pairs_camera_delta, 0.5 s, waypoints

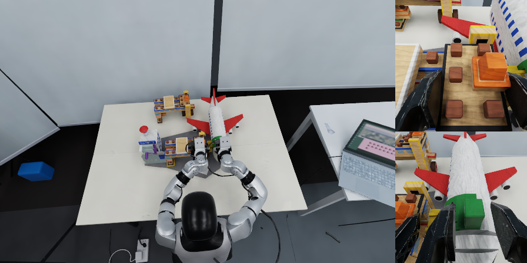R 124 47 1073, -7 -59 81, 100 -8 3, 37. L 11 68 1117, -4 -50 86, 100 -9 0, 63. Camera 1153, -2 -52 -85

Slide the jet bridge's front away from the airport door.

R: position x=+7 y=+21 z=-42 rotation rx=+0.0 ry=-3.0 rz=-2.7 grip=+1 | L: position x=+0 y=+18 z=-11 rotation rx=+0.3 ry=+3.3 rz=+6.1 grip=-13
